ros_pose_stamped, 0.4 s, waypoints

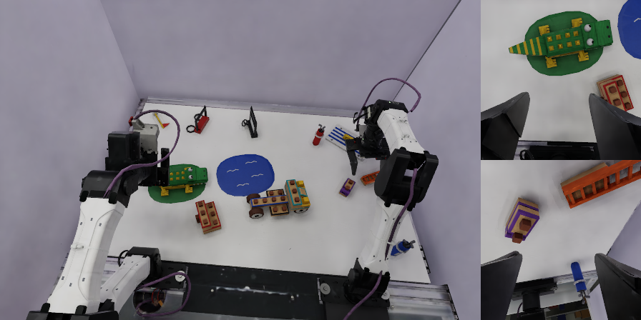R 391 -389 107, -9 -21 -97, 2 -98 21, 85. L 236 311 230, 70 1 -72, 1 -100 -1, 73. Camera -135 50 882, 56 2 -83, 7 -100 3
right_pose: {position: {x: 0.3915, y: -0.3890, z: 0.1075}, orientation: {x: 0.994, y: 0.007, z: -0.045, w: 0.104}}
right_gripper: {position: 0.0848}
left_pose: {position: {x: 0.2364, y: 0.3110, z: 0.2305}, orientation: {x: -0.926, y: -0.006, z: -0.376, w: 0.006}}
left_gripper: {position: 0.0733}

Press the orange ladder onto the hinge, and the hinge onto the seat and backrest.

right_pose: {position: {x: 0.3975, y: -0.4015, z: 0.1171}, orientation: {x: 0.979, y: -0.181, z: 0.010, w: 0.093}}
right_gripper: {position: 0.0854}
left_pose: {position: {x: 0.2376, y: 0.3111, z: 0.2311}, orientation: {x: -0.925, y: -0.005, z: -0.379, w: 0.006}}
left_gripper: {position: 0.0737}
